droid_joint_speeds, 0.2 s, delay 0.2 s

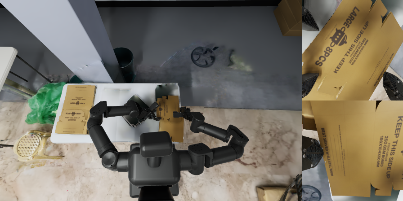R joints -39 -76 71 -136 0 55 26, 412 -266 94, 47 10 -88, 88 -2 47, 0. L joints 99 144 70 -110 99 31 18, 357 -48 80, 13 -56 -82, -83 -52 22, 84. Camera 64 12 1314, 33 0 -94, 0 -100 0

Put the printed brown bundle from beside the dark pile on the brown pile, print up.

[0.24, -0.29, 0.01, -0.42, -0.30, 0.22, -0.51, 1.00, 0.07, -0.02, -0.05, -0.30, 0.00, -0.03, 0.26, 0.24]
